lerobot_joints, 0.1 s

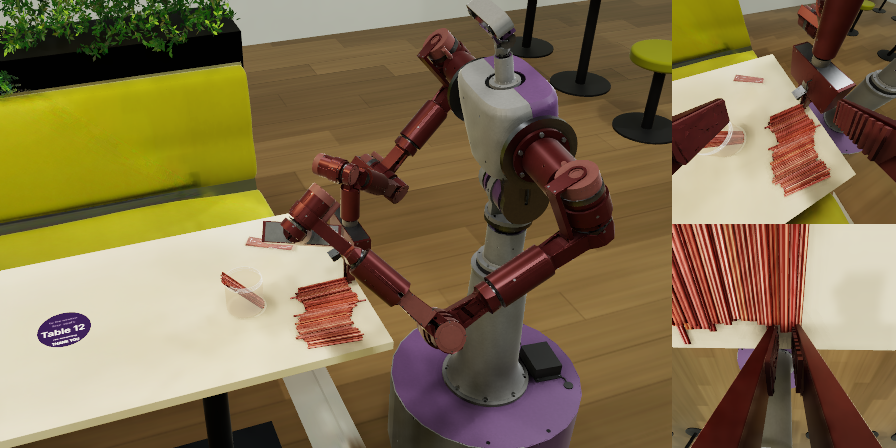R joints 150 -105 -122 -78 18 125 35, 422 1 18, 0 0 -100, 13 -99 0, 10. L joints 13 81 -60 -73 -91 103 53, 547 123 238, -25 -75 -62, -95 32 0, 92. Base. Camera 823 1531 1255, -19 -80 -56, -97 23 0
{"right_j1.pos": 150.0, "right_j2.pos": -105.3, "right_j3.pos": -122.1, "right_j4.pos": -78.0, "right_j5.pos": 17.8, "right_j6.pos": 125.5, "right_j7.pos": 35.3, "right_grip.pos": 11, "left_j1.pos": 13.3, "left_j2.pos": 81.1, "left_j3.pos": -60.0, "left_j4.pos": -72.8, "left_j5.pos": -91.1, "left_j6.pos": 102.8, "left_j7.pos": 53.3, "left_grip.pos": 100, "forward.pos": 0.0, "left.pos": 0.0, "turn_left.pos": 0.0}

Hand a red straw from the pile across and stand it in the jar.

{"right_j1.pos": 151.2, "right_j2.pos": -105.0, "right_j3.pos": -122.2, "right_j4.pos": -77.0, "right_j5.pos": 19.5, "right_j6.pos": 124.9, "right_j7.pos": 36.0, "right_grip.pos": 10, "left_j1.pos": 13.3, "left_j2.pos": 81.1, "left_j3.pos": -60.0, "left_j4.pos": -72.8, "left_j5.pos": -91.1, "left_j6.pos": 102.8, "left_j7.pos": 53.3, "left_grip.pos": 100, "forward.pos": 0.0, "left.pos": 0.0, "turn_left.pos": 0.0}
